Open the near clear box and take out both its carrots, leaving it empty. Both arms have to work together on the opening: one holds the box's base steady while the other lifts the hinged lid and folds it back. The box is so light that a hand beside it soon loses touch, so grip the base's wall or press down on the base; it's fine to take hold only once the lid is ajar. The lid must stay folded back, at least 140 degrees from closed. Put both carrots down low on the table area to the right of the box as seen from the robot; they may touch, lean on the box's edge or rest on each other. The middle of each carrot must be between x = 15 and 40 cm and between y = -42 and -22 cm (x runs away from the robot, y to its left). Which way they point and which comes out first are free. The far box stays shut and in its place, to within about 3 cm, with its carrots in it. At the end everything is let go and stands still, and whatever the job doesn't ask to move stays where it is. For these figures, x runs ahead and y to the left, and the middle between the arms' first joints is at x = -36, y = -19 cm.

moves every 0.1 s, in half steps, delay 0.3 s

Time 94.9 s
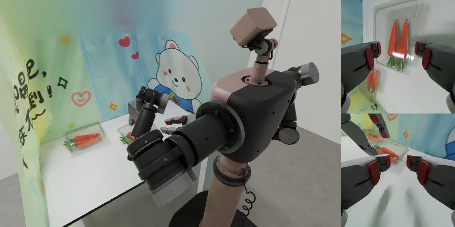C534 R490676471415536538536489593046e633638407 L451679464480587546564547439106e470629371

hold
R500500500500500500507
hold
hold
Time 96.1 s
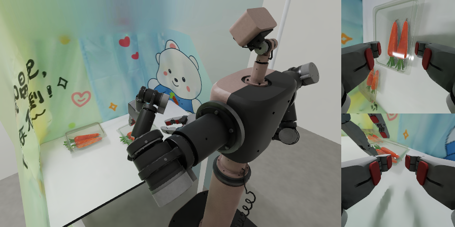C534 R490676471415536538536489593053e633638407 L451679464480587546564547439106e470629371

R500500500500500500507
hold
hold
hold
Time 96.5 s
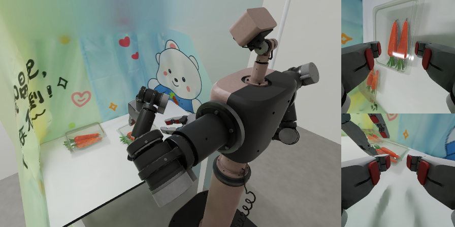C534 R490676471415536538536489593047e633638407 L451679464480587546564547439106e470629371

hold
R500500500500500500507
hold
hold
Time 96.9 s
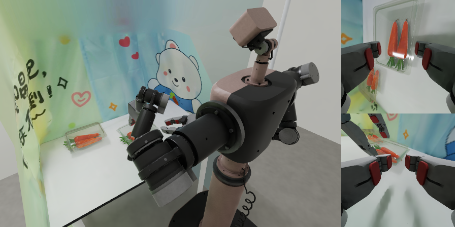C534 R490676471415536538536489593049e633638407 L451679464480587546564547439106e470629371

R500500500500500500508
hold
hold
hold
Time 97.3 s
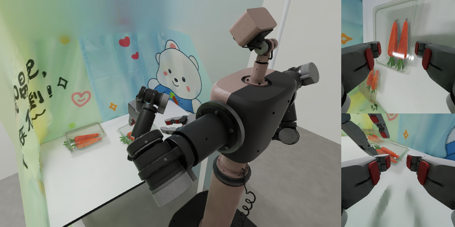C534 R490676471415536538536489593047e633638407 L451679464480587546564547439106e470629371

hold
R500500500500500500505
hold
hold
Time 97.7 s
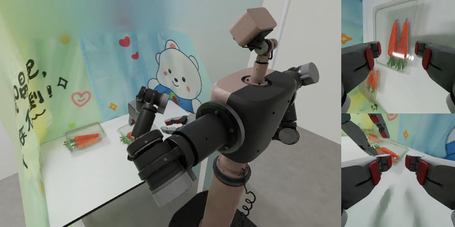C534 R490676471415536538536489593049e633638407 L451679464480587546564547439106e470629371

R500500500500500500509
hold
hold
R500500500500500500506
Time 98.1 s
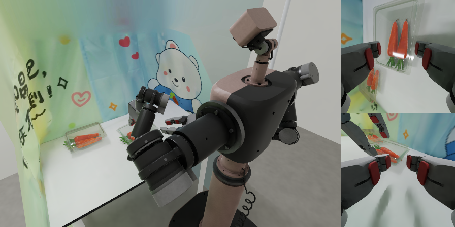C534 R490676471415536538536489593048e633638407 L451679464480587546564547439106e470629371

hold
hold
hold
hold
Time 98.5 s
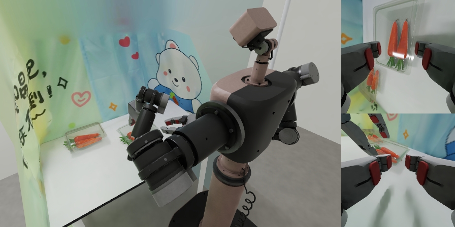C534 R490676471415536538536489593052e633638407 L451679464480587546564547439106e470629371

R500498500500500500508
hold
hold
R500500500500500500506
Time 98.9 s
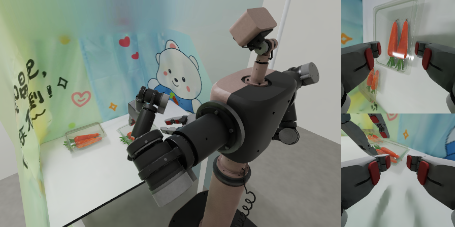C534 R490676471415536538536489593047e633638407 L451679464480587546564547439106e470629371

hold
hold
hold
hold
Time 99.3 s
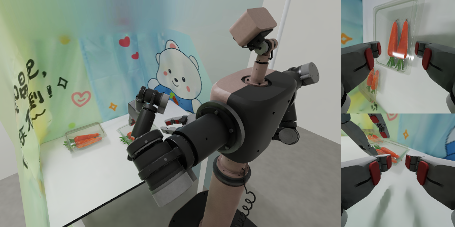C534 R490676471415536538536489593052e633638407 L451679464480587546564547439106e470629371

R500500500500500500507
hold
hold
R500500500500500500506
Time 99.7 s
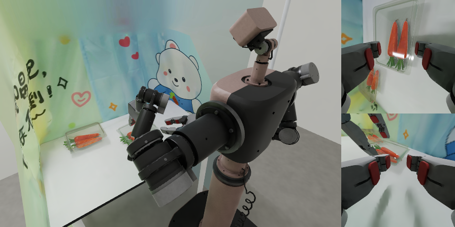C534 R490676471415536538536489593051e633638407 L451679464480587546564547439106e470629371

hold
R500500500500500500505
hold
hold
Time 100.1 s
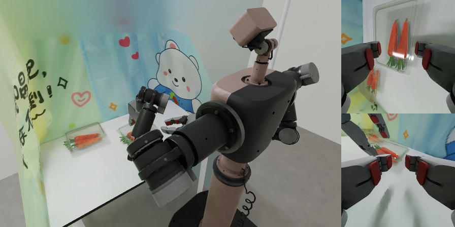C534 R490676471415536538536489593048e633638407 L451679464480587546564547439106e470629371

R500500500500500500508
hold
hold
R500500500500500500507
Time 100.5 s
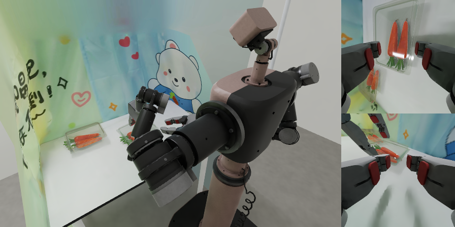C534 R490676471415536538536489593048e633638407 L451679464480587546564547439106e470629371

hold
hold
hold
hold
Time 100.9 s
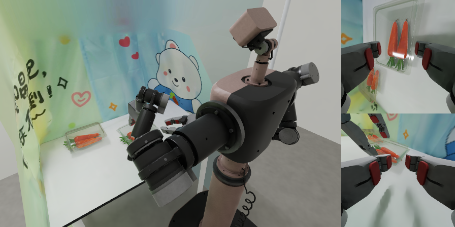C534 R490676471415536538536489593048e633638407 L451679464480587546564547439106e470629371

R500500500500500500506
hold
hold
R500500502500500500508
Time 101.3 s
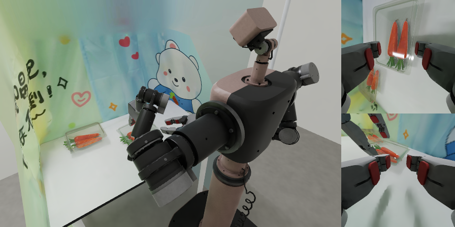C534 R490676471415536538536489593049e634638407 L451679464480587546564547439106e470629371

hold
hold
R500500500500500500505
hold
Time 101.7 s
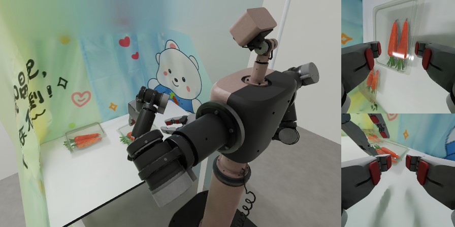C534 R490676471415536538536489593049e634638407 L451679464480587546564547439106e470629371

hold
hold
hold
R500500500500500500508
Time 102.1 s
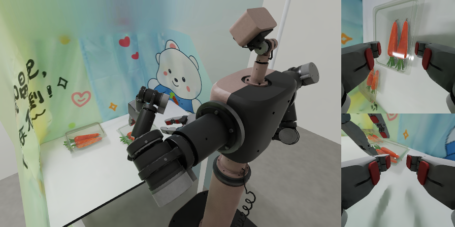C534 R490676471415536538536489593052e634638407 L451679464480587546564547439106e470629371

hold
hold
R500500500500500500507
hold
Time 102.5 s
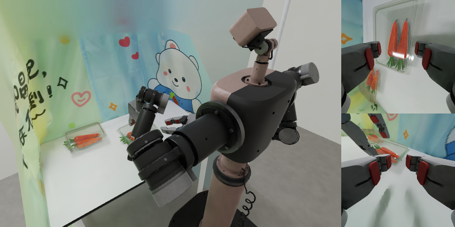C534 R490676471415536538536489593048e634638407 L451679464480587546564547439106e470629371

hold
hold
hold
R500500500500500500507
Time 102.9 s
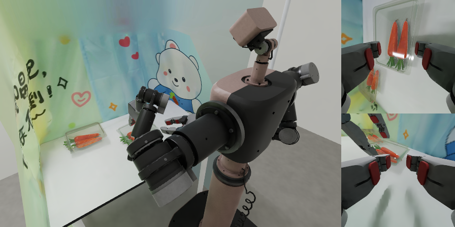C534 R490676471415536538536489593052e634638407 L451679464480587546564547439106e470629371

hold
hold
R500500500500500500507
hold
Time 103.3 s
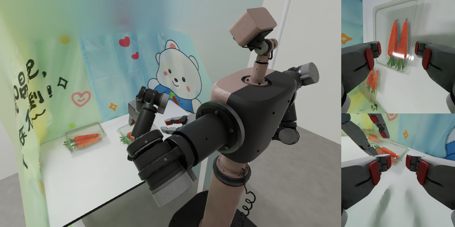C534 R490676471415536538536489593047e634638407 L451679464480587546564547439106e470629371

hold
hold
hold
R500500500500500500507
